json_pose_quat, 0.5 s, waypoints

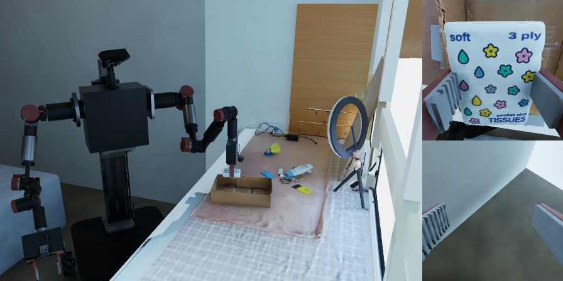R 607 -390 -91, 74 2 -68, 0 -100 -3, 70. L 481 440 109, 0 2 -100, 85 -53 -1, 47. Base. Head 28 46. Camera 1876 -318 843, -85 40 -34, 42 91 0
{"right": {"position": [0.607, -0.390, -0.091], "rotation": [0.012, -0.915, 0.004, -0.403], "gripper": 0.070}, "left": {"position": [0.481, 0.440, 0.109], "rotation": [0.009, -0.875, -0.484, -0.004], "gripper": 0.047}, "base": [0.000, 0.000, 0.000], "head": [0.488, 0.801]}

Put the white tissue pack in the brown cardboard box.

{"right": {"rotation": [0.013, -0.915, 0.004, -0.403]}, "left": {"position": [0.482, 0.415, 0.103], "rotation": [0.001, -0.889, -0.457, 0.001], "gripper": 0.041}, "base": [0.000, 0.000, -0.001]}
